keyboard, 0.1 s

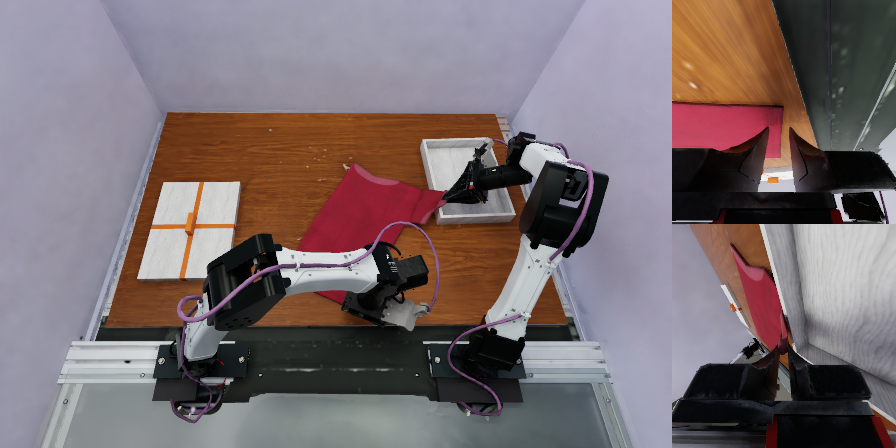R 312 776 526, -73 64 24, 61 77 -20, 11. L 50 819 245, -1 100 -1, -37 -1 -93, 30. Camera 844, 1 87 49, 100 -2 0

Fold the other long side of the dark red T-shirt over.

R> x11 L> f3 x1
